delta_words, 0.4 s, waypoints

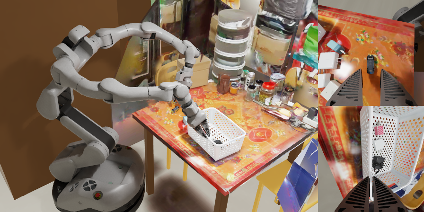R 259 1102 1328, 49 87 0, 78 -44 46, 8. L 129 1172 1770, -26 92 -30, -78 -1 62, 51. Camera 1236, 0 56 83, 100 0 0

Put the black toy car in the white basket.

R right 0 tipaway 0 close 8 L left 15 down 40 near 24 tipnear 1 ccw 1 open 2
